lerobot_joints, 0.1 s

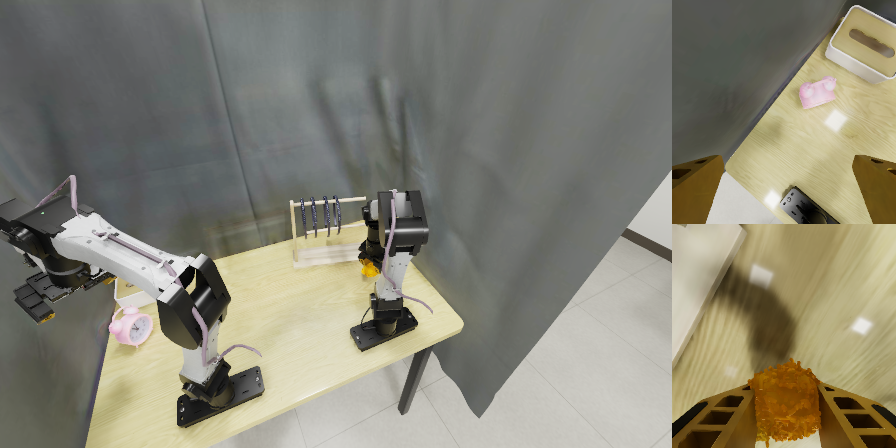R joints -20 84 45 -52 0 45, 205 -303 45, -1 1 -100, -91 -42 1, 35. L joints 50 72 93 -83 0 12, 168 428 309, 30 35 -89, 62 -78 -9, 94. Camera -389 90 787, 72 -31 -62, -40 -92 0
{"right_j1.pos": -19.7, "right_j2.pos": 83.9, "right_j3.pos": 45.1, "right_j4.pos": -52.1, "right_j5.pos": 0.4, "right_j6.pos": 45.3, "right_grip.pos": 37, "left_j1.pos": 49.6, "left_j2.pos": 72.3, "left_j3.pos": 92.7, "left_j4.pos": -83.3, "left_j5.pos": 0.3, "left_j6.pos": 12.2, "left_grip.pos": 100}

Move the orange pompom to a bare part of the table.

{"right_j1.pos": -9.1, "right_j2.pos": 79.9, "right_j3.pos": 47.3, "right_j4.pos": -55.2, "right_j5.pos": 0.1, "right_j6.pos": 55.9, "right_grip.pos": 22, "left_j1.pos": 49.6, "left_j2.pos": 72.3, "left_j3.pos": 92.7, "left_j4.pos": -83.3, "left_j5.pos": 0.3, "left_j6.pos": 12.2, "left_grip.pos": 100}
